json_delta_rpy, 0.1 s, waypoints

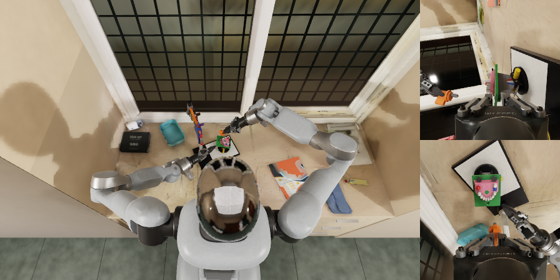R 540 -27 213, 3 67 -74, -99 11 5, 8. L 506 26 99, 61 -77 -19, 0 24 -97, 17. Camera -151 26 1309, 50 2 -86, 0 -100 -2

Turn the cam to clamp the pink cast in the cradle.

{"right": {"position": {"x": 13.3, "y": 15.7, "z": -18.2}, "rotation": {"roll": -10.5, "pitch": -0.7, "yaw": 0.4}, "grip": 0.00}, "left": {"position": {"x": 7.5, "y": -2.2, "z": 0.1}, "rotation": {"roll": 0.2, "pitch": -0.3, "yaw": 0.5}}}
